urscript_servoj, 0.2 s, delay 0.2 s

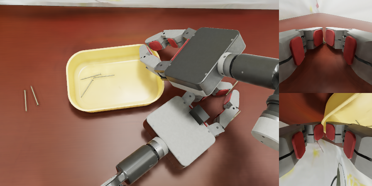R joints -45 114 -144 43 18 -45 7, 634 52 58, 47 52 -71, -74 67 0, 9. L joints -96 -119 132 -41 26 -7 -9, 516 -174 19, 54 -79 -27, -82 -57 0, 11. Camera 313 112 769, 27 -5 -96, -6 -100 3
servoj([-0.7794, 1.9931, -2.5191, 0.7568, 0.3067, -0.7789, 0.1279]) # right
rq_move(233) # right
servoj([-1.6732, -2.0855, 2.2965, -0.7126, 0.4536, -0.1297, -0.1519]) # left
rq_move(230) # left

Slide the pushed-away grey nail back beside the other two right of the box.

servoj([-1.6678, -2.0670, 2.3251, -0.7489, 0.4574, -0.1114, -0.1790]) # left
